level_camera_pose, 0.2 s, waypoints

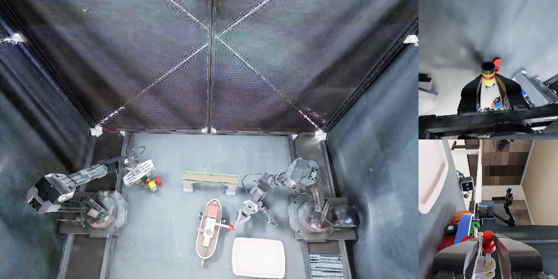R 126 1151 165, -58 -1 -81, -1 -100 1, 14. L -257 1210 367, 35 93 -10, 82 -25 51, 29. Camera 1251, 1 90 44, 100 -1 0
R531788291442499419499400501014 L436803342535593490582475551029

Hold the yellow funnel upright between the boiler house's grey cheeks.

R531788291442499419499400502000 L436797343535593491582474551000
